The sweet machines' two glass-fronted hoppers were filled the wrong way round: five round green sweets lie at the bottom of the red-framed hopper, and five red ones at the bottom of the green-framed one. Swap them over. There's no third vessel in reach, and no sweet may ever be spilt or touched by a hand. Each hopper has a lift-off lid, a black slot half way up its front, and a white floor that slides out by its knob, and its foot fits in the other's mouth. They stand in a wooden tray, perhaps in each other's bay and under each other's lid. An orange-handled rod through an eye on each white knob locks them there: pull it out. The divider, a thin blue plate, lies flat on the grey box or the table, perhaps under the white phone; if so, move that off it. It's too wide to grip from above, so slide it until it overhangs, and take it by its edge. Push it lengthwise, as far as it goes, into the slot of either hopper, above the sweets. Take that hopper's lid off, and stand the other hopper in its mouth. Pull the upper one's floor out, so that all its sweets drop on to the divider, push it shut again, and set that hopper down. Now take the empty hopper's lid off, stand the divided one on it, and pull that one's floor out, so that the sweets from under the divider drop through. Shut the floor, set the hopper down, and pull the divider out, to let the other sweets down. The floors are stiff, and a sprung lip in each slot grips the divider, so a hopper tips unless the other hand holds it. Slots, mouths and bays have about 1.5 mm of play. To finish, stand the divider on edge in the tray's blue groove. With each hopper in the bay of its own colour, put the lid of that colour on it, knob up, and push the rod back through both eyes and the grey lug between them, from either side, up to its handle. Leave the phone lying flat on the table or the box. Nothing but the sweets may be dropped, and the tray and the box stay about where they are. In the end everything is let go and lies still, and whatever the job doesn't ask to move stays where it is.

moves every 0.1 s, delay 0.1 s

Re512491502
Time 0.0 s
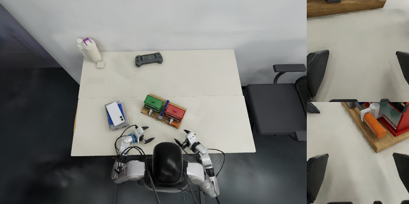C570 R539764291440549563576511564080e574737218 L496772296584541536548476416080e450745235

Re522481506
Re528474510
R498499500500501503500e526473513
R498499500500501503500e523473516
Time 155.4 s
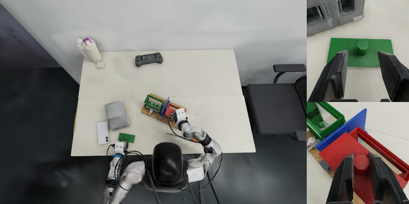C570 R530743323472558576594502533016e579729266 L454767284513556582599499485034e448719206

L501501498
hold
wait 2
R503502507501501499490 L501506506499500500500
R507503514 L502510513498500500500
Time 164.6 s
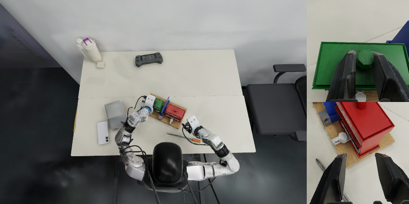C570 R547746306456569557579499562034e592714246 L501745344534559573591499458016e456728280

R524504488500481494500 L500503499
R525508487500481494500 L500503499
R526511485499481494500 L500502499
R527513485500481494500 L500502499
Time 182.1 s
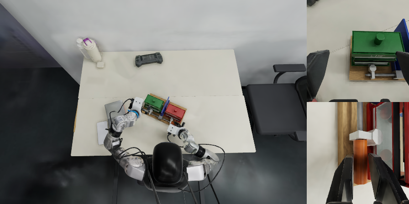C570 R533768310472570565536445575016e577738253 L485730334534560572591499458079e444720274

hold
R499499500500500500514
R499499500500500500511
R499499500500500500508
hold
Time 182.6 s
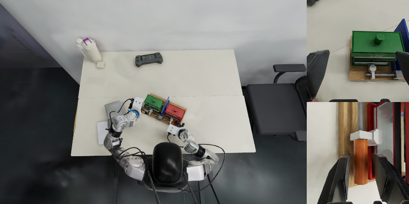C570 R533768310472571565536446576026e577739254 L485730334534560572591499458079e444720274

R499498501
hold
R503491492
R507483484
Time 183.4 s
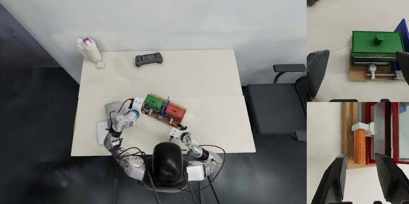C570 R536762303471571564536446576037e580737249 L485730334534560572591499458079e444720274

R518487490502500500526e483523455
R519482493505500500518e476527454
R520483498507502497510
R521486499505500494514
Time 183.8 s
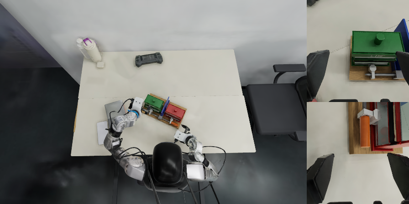C570 R541760298469572562539450577066e576742236 L485730334534560572591499458079e444720274

R513489496504499498512
R513491494503499499507
R511492495503499499500
R506492495
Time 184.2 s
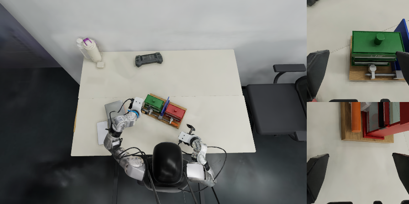C570 R548758297472571565538446575079e573743229 L485730334534560572591499458079e444720274

R504493495
R505494495
R507495495
R504496495
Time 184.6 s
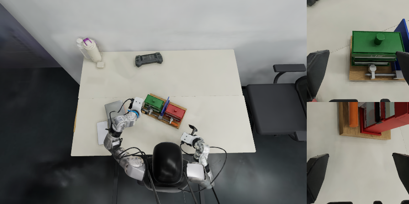C570 R550756296472570565538446575079e571744227 L485730334534560572591499458079e444720274

R500496496
R498497497
R497498498
R497498498
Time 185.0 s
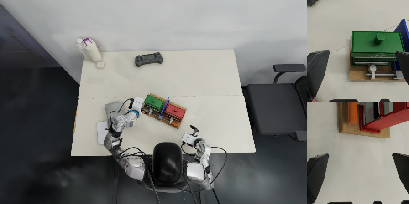C570 R551756295471570565538446575079e570744225 L485730334534560572591499458079e444720274

R497498498
R497498498
R497498498
R498498498
R498498498
R498498498
R497498498
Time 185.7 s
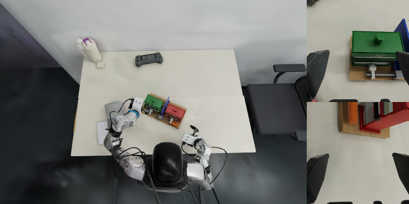C570 R551756295471570565538446575079e570744225 L485730334534560572591499458079e444720274

R497498498
R498498498
R498498499
R498498499
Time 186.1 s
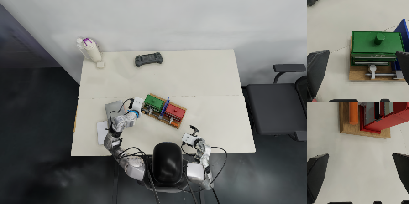C570 R551756295471570565538446575079e570744225 L485730334534560572591499458079e444720274

R498498499
R498499498
R498499498
R498498498
R498498499
R498498499
R498498498
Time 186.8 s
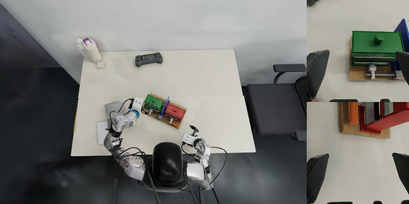C570 R551756295471570565538446575079e570744225 L485730334534560572591499458079e444720274

R498499498
R498499498e504498499
R499498498e504497500
R498499498
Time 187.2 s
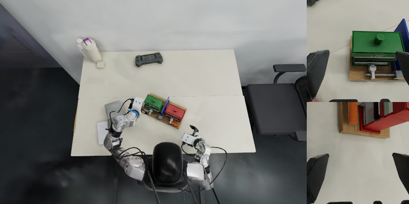C570 R551756295472570565538445575079e570744225 L485730334534560572591499458079e444720274

R496498498
R497498498
R497498498
R497499498
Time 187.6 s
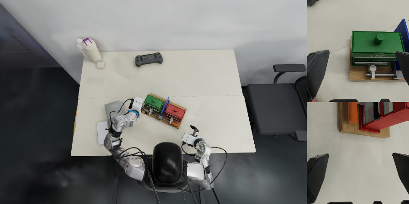C570 R551756295472570565538445575079e570744225 L485730334534560572591499458079e444720274

R497498498
R497498498
R497498498
R497498498
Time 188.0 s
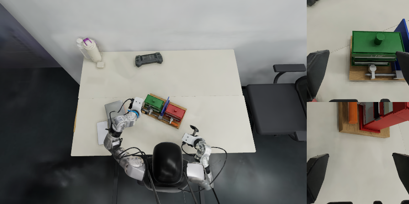C570 R551756295472570565538446575079e570744225 L485730334534560572591499458079e444720274

R497498498
R497498498
R497498498
R497498498
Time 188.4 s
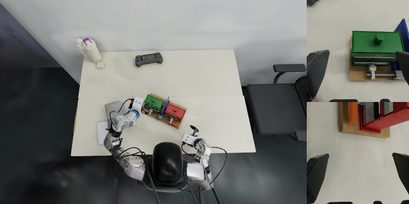C570 R551756295471570565538446575079e570744225 L485730334534560572591499458079e444720274

R497498498
R497498498
R497498498
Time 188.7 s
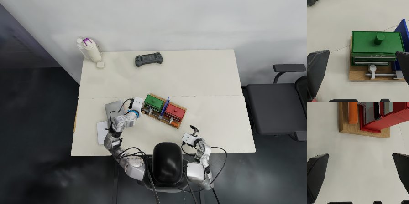C570 R551756295471570565538446575079e570744225 L485730334534560572591499458079e444720274

done
